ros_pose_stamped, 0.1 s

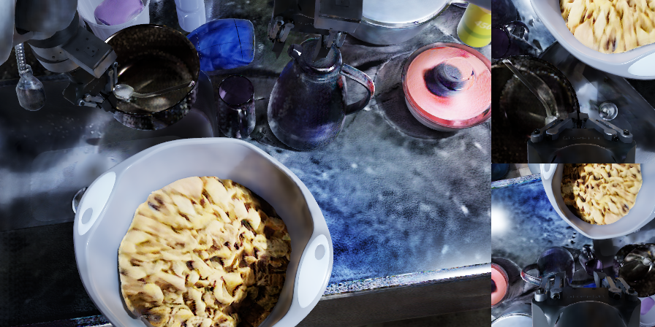R 496 -135 546, 11 9 -99, 20 97 11, 46. L 559 150 354, 2 -12 -99, -72 69 -9, 3. Camera 81 -11 1168, 40 -5 -92, -13 -99 0
right_pose: {position: {x: 0.4961, y: -0.1345, z: 0.5460}, orientation: {x: 0.104, y: 0.992, z: 0.049, w: 0.052}}
right_gripper: {position: 0.0462}
left_pose: {position: {x: 0.5592, y: 0.1502, z: 0.3544}, orientation: {x: 0.391, y: -0.919, z: 0.057, w: 0.015}}
left_gripper: {position: 0.0034}

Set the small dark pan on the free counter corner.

right_pose: {position: {x: 0.5001, y: -0.1258, z: 0.5446}, orientation: {x: 0.097, y: 0.992, z: 0.050, w: 0.055}}
right_gripper: {position: 0.0458}
left_pose: {position: {x: 0.5642, y: 0.1415, z: 0.3835}, orientation: {x: 0.384, y: -0.921, z: 0.064, w: 0.012}}
left_gripper: {position: 0.0000}
